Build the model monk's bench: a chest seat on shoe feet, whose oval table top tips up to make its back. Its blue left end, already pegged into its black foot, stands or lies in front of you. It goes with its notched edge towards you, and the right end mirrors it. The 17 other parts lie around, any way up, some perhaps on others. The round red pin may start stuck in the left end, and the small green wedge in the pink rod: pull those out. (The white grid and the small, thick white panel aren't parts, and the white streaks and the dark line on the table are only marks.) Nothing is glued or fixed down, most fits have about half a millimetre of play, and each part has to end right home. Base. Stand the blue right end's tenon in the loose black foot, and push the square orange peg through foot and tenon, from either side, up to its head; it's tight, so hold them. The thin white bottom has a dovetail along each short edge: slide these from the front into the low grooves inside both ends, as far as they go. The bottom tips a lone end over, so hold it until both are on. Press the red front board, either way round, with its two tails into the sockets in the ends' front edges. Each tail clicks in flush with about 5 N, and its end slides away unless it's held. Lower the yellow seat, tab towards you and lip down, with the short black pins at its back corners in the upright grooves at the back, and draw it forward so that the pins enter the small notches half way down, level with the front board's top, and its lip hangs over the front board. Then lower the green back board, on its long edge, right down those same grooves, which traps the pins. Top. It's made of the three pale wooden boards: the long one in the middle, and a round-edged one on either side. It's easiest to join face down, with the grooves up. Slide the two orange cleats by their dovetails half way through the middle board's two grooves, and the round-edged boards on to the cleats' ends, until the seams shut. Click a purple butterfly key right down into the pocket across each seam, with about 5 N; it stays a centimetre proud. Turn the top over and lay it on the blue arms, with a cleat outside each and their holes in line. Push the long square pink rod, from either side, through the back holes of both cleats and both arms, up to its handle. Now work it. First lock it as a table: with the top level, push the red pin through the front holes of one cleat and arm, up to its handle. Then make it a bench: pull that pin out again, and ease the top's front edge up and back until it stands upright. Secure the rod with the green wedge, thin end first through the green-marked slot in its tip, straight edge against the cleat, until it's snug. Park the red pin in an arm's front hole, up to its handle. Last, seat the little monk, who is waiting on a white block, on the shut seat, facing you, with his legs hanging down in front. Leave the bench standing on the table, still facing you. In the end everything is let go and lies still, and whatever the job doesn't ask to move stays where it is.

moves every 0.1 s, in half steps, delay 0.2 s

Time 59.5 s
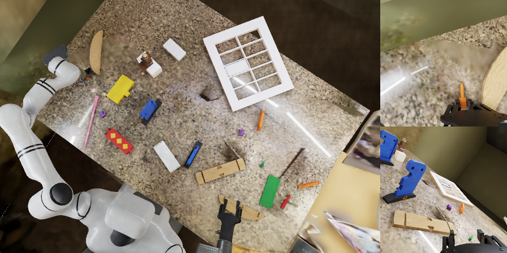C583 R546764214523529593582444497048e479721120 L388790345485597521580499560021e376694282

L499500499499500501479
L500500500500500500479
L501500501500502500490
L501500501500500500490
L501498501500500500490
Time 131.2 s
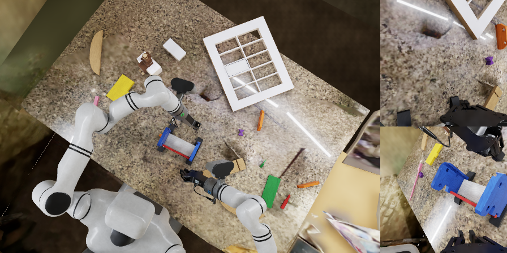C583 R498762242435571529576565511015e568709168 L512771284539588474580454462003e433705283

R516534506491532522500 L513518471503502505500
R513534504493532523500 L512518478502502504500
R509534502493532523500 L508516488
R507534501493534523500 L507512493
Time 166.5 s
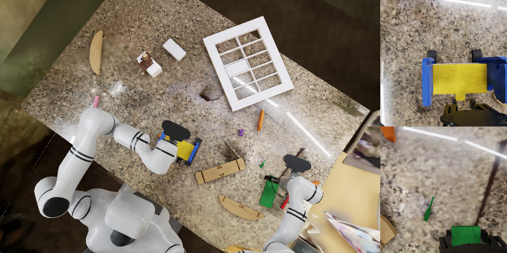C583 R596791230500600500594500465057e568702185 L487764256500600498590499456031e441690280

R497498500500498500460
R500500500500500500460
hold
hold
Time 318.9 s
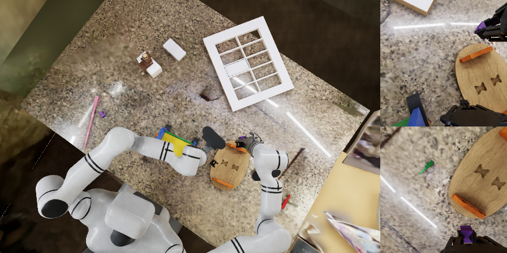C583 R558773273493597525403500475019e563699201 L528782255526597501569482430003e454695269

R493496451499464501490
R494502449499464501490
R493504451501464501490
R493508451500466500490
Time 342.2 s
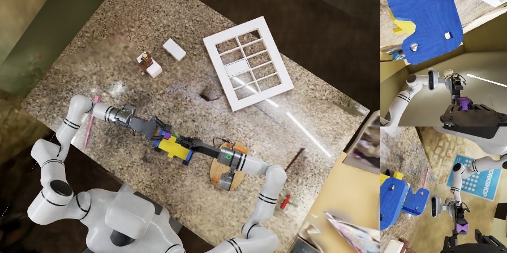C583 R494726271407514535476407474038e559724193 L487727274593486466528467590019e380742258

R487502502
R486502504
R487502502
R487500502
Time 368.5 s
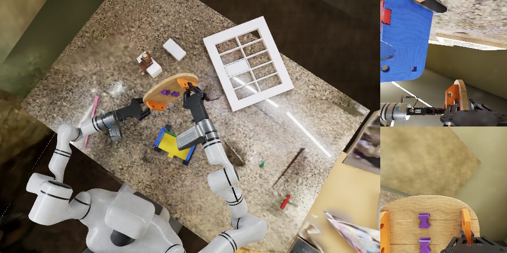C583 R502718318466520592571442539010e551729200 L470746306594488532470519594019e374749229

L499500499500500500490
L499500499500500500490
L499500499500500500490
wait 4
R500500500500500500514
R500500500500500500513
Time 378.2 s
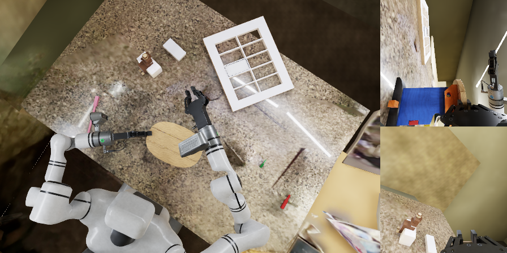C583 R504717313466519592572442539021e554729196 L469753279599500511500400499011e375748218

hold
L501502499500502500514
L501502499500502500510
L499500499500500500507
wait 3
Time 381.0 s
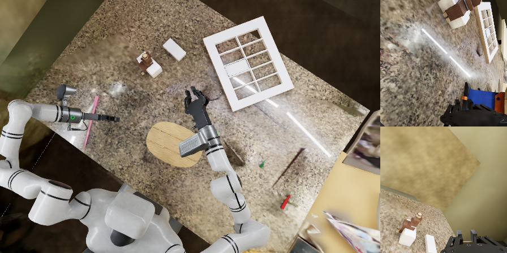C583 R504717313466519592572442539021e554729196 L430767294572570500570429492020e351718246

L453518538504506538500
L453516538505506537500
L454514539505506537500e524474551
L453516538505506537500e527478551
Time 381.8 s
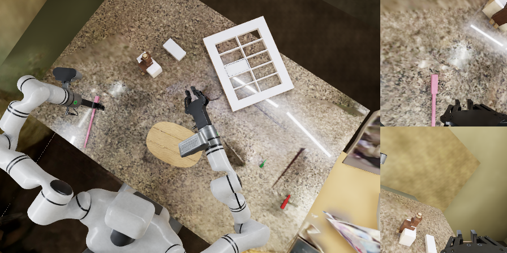C583 R504717313466519592572442539021e554729196 L410776308528596500595472483020e357704265

L472508523503502521500
L487502515502500513500
L491500513502502510500
L487504512502502513500
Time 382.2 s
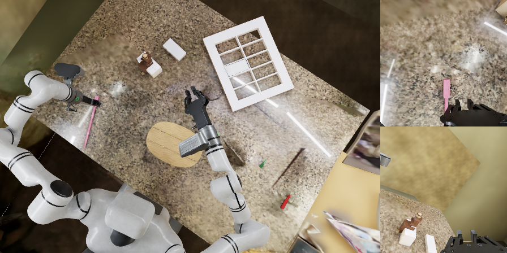C583 R504717313466519592572442539021e554729196 L405778311515599501597485481020e361702269

L487504512502502513500
L489502509502502510500
L491502510500502508500
L489504509500502508500
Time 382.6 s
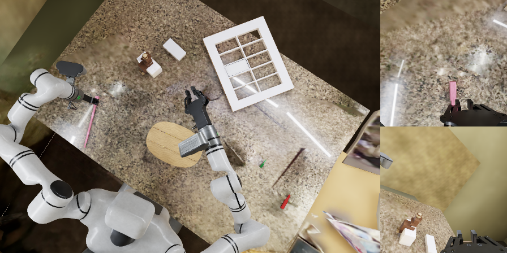C583 R504717313466519592572442539021e554729196 L402779313507600502598494480020e363701272

L491504510500502508500
L495502506
hold
hold
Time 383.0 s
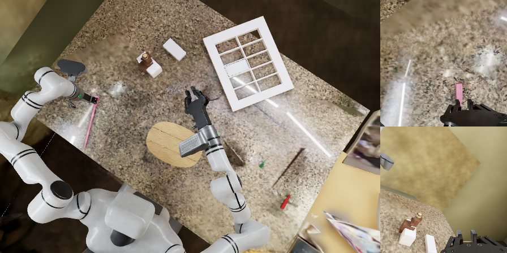C583 R504717313466519592572442539021e554729196 L400780315501600502598499479020e365701273

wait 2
L502500507500500500508
L504502514500500500508
L504500517500498500505
L505500515
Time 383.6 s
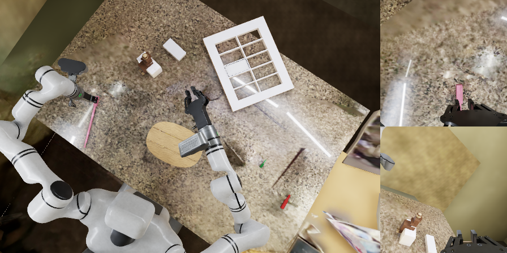C583 R504717313466519592572442539021e554729196 L400780316501600502598500479024e366701274

L504500514
L504500514
L503500511
L503500505
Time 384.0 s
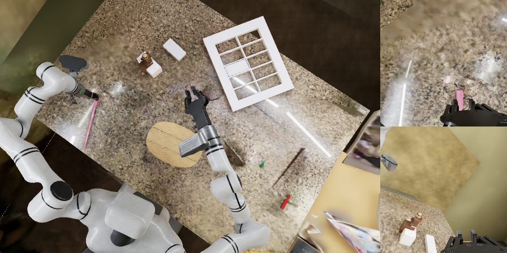C583 R504717313466519592572442539021e554729196 L401780319501600502598500480027e368701276

hold
hold
hold
L499506501
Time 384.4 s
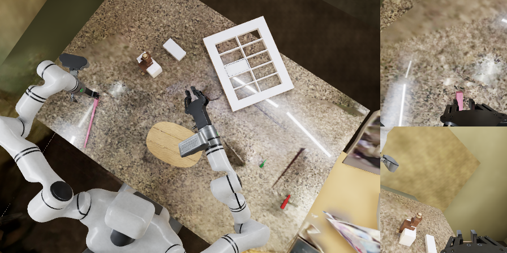C583 R504717313466519592572442539021e554729196 L401780320501600502598500480027e369701277

L499512501
L500512500
L499514499
L500516500
L500514500
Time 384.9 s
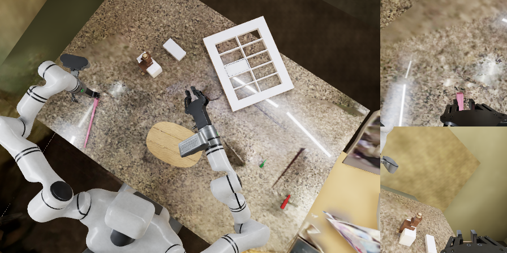C583 R504717313466519592572442539021e554729196 L401781320501600502598500479027e369702277

L500514500
L499516499
L499514499
L499514499
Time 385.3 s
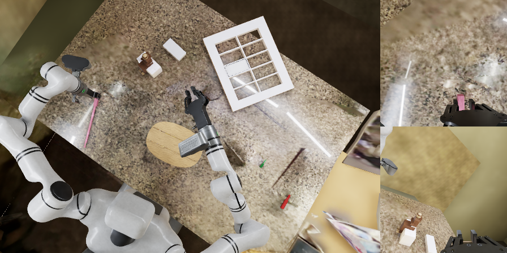C583 R504717313466519592572442539021e554729196 L401784320501600502598500479027e369703277

L500514500
L499512499
L499514499
L499516499
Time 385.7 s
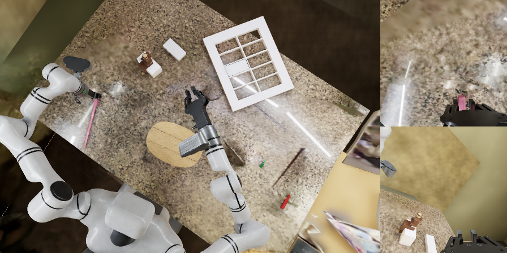C583 R504717313466519592572442539021e554729196 L401787320501600502598500479027e369705276

L499514499
L500512500
L497514500
L499514499
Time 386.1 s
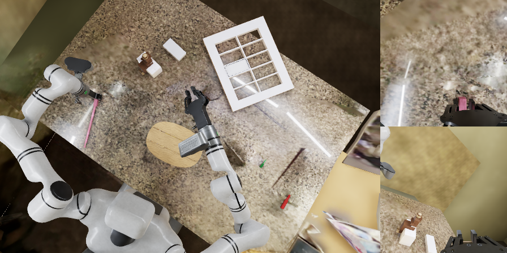C583 R504717313466519592572442539021e554729196 L401789320501600502598500479027e369706276

L499508499
hold
hold
hold
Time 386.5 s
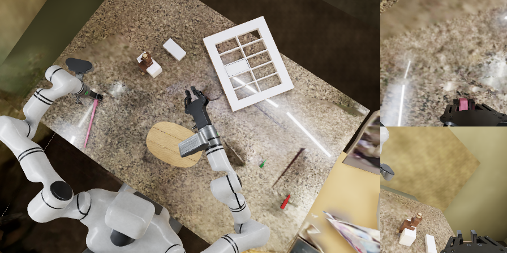C583 R504717313466519592572442539021e554729196 L401791320501600502598500479027e370707276

L499500499500500500473
L500500500500500500473
L500500500501500499485
L500500500501500499487
L500500500500500500487
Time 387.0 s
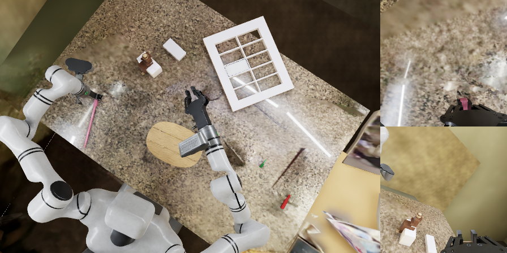C583 R504717313466519592572442539021e554729196 L401791320501600502598500479013e369707276

L500500500500500500487
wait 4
R491502492493500507500 L500476500
R484504485487500515500 L500452500
R479502484487500515500 L510432504502498491490
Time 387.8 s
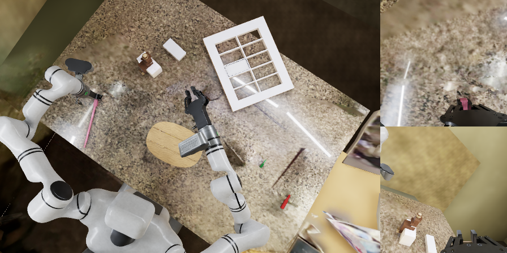C583 R504717313466520592572443539021e554729196 L401790320501600502598499479013e369707276

R482502484487502515500 L523428504506496481490
R487502488491500510500 L513450501505494486490
R487500491493500507500 L517456496502494486490
R487502488491502510500 L534446495503494479490
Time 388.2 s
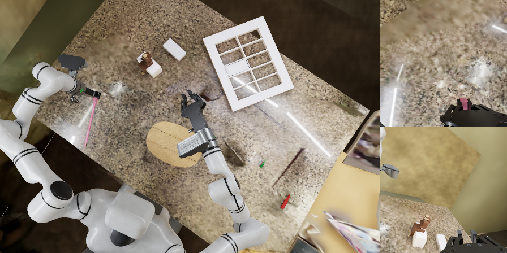C583 R501718310464525590578456544021e553729197 L404778320509599504598491481013e366702274

R487500488491500510500 L534444498506494478490
R487502488491500510500 L532450497505494480490
R487502488491502510500 L541448496506494478490
R484500488491502510500 L544446496506494478490
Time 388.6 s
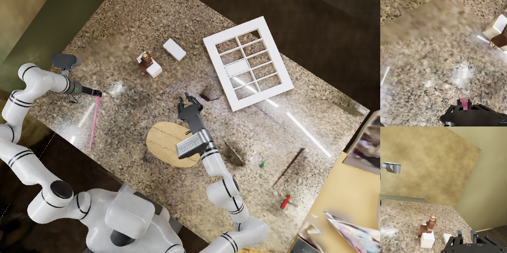C583 R498718307463528588582465546021e553729199 L411768320524597507596478485013e362699271

R485500489492502512500 L545448495504494477490
R487502488492500512500 L548448497504494477490
R487502488491500510500 L549450496506496478490
R487502488489502512500 L549450496506496478490
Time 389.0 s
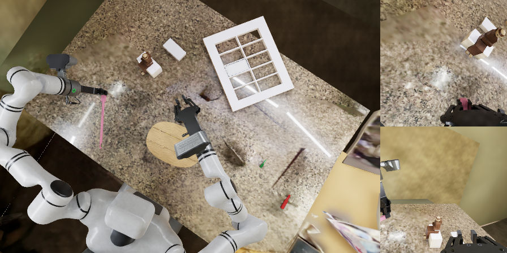C583 R495719305461530587585475547021e552729200 L421757319539591512592462489013e359699268

R482500487491502510500 L551450494504496477490
R482502487491500510500 L552452496504496477490
R485502487492500512500 L555452495506494476490
R485502487491502513500 L556452494506496476490e501530496
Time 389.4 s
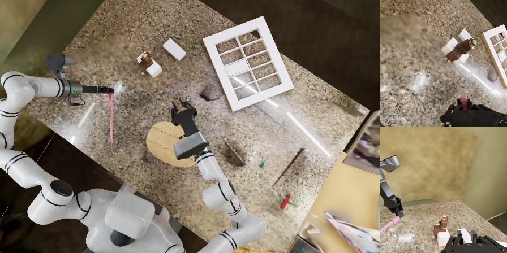C583 R493720303460533585587486547021e551729202 L431747318553583517585448490013e358700266

R485502487489502512500 L553456494504496477490e504530498
R484502488491500510500 L556458494506496476490
R482502487491500510500 L559456494509496475490
R485502487491502510500 L551462494507498477490
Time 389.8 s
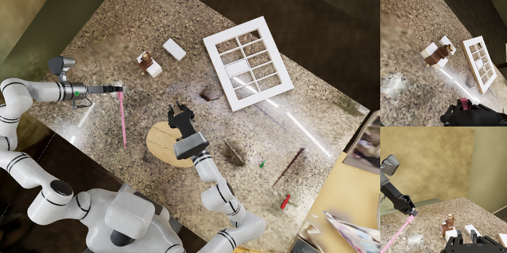C583 R490720300458536583589497546021e550729203 L443737318565572523575435492013e358705265

R484502485489502512500 L555464495509498475490
R482502484488502513500 L562464497510494474490
R484502488493500510500 L551472494509496478490
R484502488493500510500 L547476496510498480490
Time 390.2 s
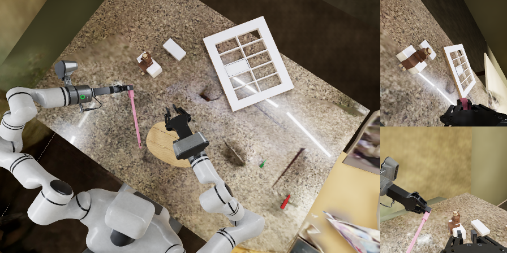C583 R487721297456538581589509544021e549728204 L454729317576558529563423490013e358711264

R485502487489502512500 L547476499510496480490
R487502488491502510500 L546478493509498478490
R491500492496500504500 L528488496506500487490e517536493
R493502493496500504500 L522492496504498490490
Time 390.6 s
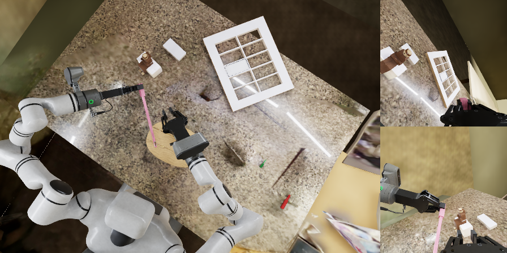C583 R484721295453540579589519542021e548729205 L464724317583544535551416485013e361719262

R493500493495500506500 L524488497505498488490
R493500493496500504500 L527488494505500488490
R494500495496502504500 L520492496504498493490
R496500496 L517492496503498494490
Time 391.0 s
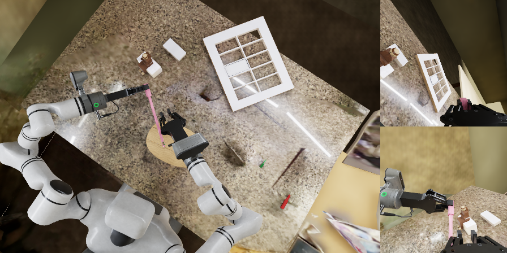C583 R483722294452540578588524542021e548729206 L469721316585536537545412483013e363725261

R496500496497500503500 L515492498504500493490
R496500496 L515492498504500493490
R496500496497500503500 L513494498503500494490
R496500496 L513494498501500496490
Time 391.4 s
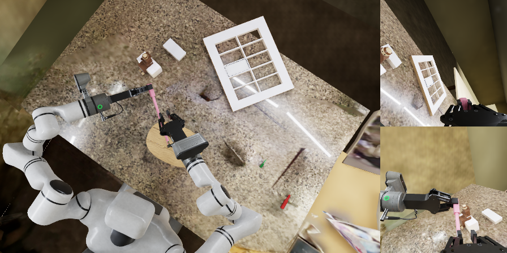C583 R482722293452541577587527540021e547729206 L472720316587531539541411481013e365728260

L507496498
L504496498
hold
hold
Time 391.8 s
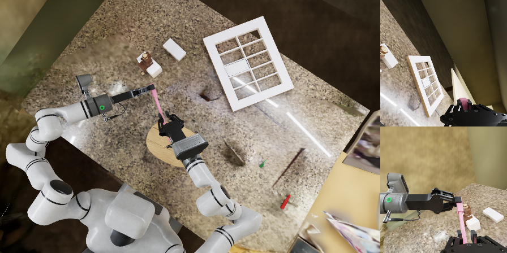C583 R481722292451541577587528540021e547729207 L474720316587529540539410481013e366730259

R497502506
R495504509
R495506509499500501500
R495506509
R495506512
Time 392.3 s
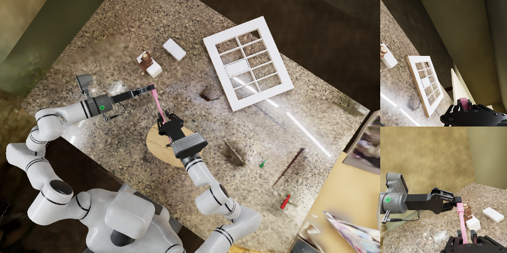C583 R480722293451541577587529540021e546729207 L474719316587529540538410480013e366730259

R493504510
R493504510
R493506510
R495504509
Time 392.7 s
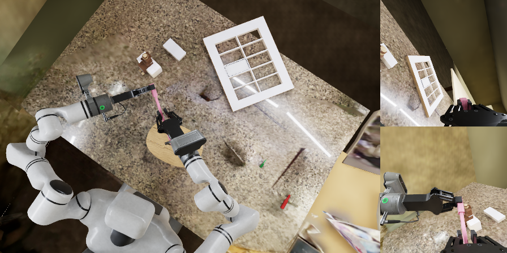C583 R479723295451541577587529540021e545730208 L474719316587528540538410480013e366730259

R495504509
R493504510
R493506510
R493504510
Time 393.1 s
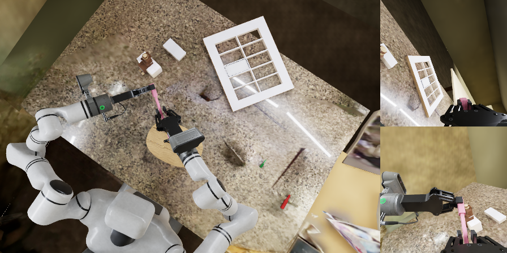C583 R478724297451541577587529540021e544730209 L474719316587528540538410480013e366730259

R493506510
R493504510
R493504510
R493504510
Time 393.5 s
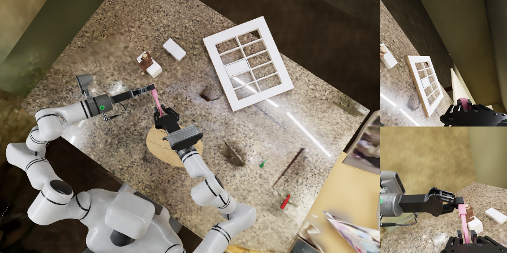C583 R477726299451541577587529540021e543730209 L474719316587528540538410480013e366730259

R495506509
R497502506
hold
hold
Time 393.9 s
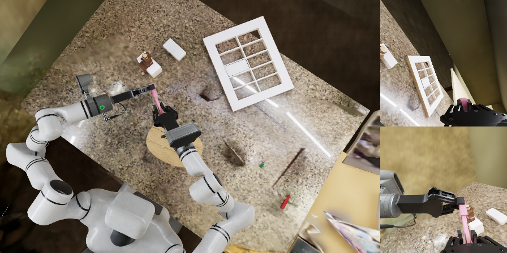C583 R476726301451541577587529540021e542731210 L474719316587528540538410480013e366730259

hold
hold
R500500500500500500478
R500500500500500500478
R500500500500500500489
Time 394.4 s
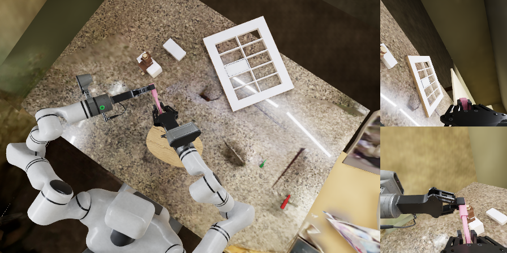C583 R476726301451541577587529540016e542731210 L474719316587528540538410480013e366730259

R500500500500500500493
R500500500500500500493
R500500500500500500493
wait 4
L500502500500500500514
L500502500500500500513
L500500500500500500511
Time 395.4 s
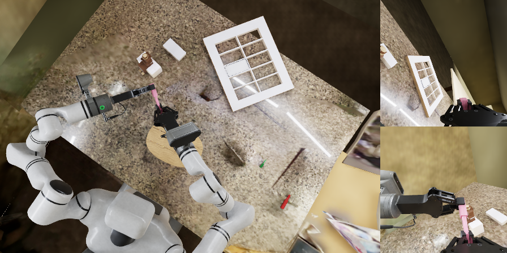C583 R476726301451541577587529540007e542731210 L474719316587528540538410480014e367730259

hold
hold
hold
hold
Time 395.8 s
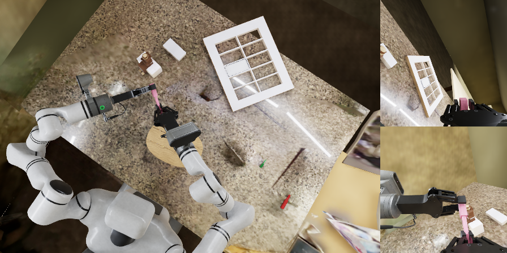C583 R476726301451541577587529540007e542731210 L474719316587528540538410480025e366730259

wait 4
R519508509 L478494488
R538514518500498500493 L456488480501502501500
R538518512497488495493 L449498473512512511500
R518518500495478488493 L451506467518520519500
R500514492494474486493 L451512467517522517500
R489514488495472485493 L456514466518524519500
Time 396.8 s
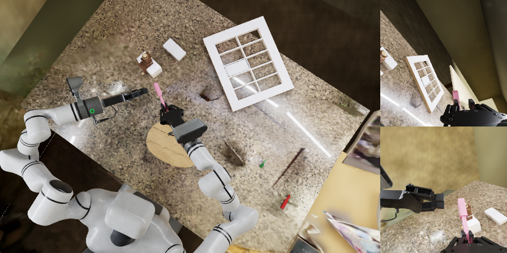C583 R480730302447544572585526546007e545729209 L466717311589529536540413471025e361728255

R482514481496472486493 L458518466517524517500
R478514480495472488493 L460518464518524519500
R473514476494472486493 L460522464517524517500
R472514475494472486493 L460522464518526516500
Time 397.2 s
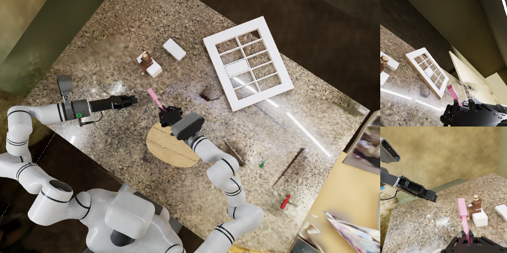C583 R477733299438552559576519563008e547722212 L458719304590537524544425451025e358725252

R467514474496470486493 L460522464518526516500
R466516472495472488493 L461522463517524517500
R463514470495472488493 L461522463518524519500
R463514470495470488493 L460524464519526517500
